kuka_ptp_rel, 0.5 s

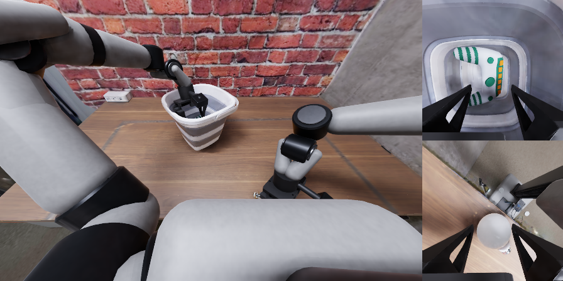R joints -86 64 -97 -133 -43 -66 -60, 193 -153 33, -19 -18 -97, -66 75 -1, 74. L joints 33 156 58 -101 58 -35 -76, 484 124 114, -24 -19 -95, -59 81 -2, 78. Torso joints 578. Base. Camera 63 57 432, 69 -1 -73, 0 -100 1

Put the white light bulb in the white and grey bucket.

R: PTP_REL {A1 0.08, A2 -0.03, A3 -0.11, A4 0.00, A5 0.07, A6 0.28, A7 0.00}
R: GRIP(50.5)
L: PTP_REL {A1 0.00, A2 0.00, A3 0.00, A4 0.00, A5 0.00, A6 0.04, A7 -0.55}
L: GRIP(78.9)
